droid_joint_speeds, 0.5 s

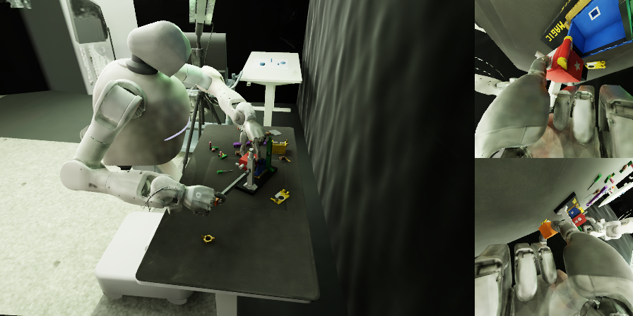R joints -24 -20 116 120 -130 23 7, 333 -292 115, 34 56 -76, -86 51 -1, 18, tips -49 -82 193, -47 -107 193, -28 -80 96, -7 -84 89, 10 -90 78. L joints 71 -38 5 90 -105 7 2, 451 0 130, -6 -36 -93, 86 -49 13, 59, tips -50 60 198, -49 132 198, -25 77 97, -6 79 93, 13 85 83. Camera 473 -1095 816, -6 84 -53, 100 7 0

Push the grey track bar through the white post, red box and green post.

[0.00, -0.02, -0.05, 0.01, 0.03, -0.04, -0.07, 1.00, 0.000, 0.000, 0.000, 0.000, 0.000, 0.000, 0.000, 0.000, 0.000, 0.000, 0.000, 0.000, 0.000, 0.000, 0.000, 0.00, 0.00, 0.00, 0.00, 0.00, 0.00, 0.00, 0.83, 0.000, 0.000, 0.000, 0.000, 0.000, 0.000, 0.000, 0.000, 0.000, 0.000, 0.000, 0.000, 0.000, 0.000, 0.000]
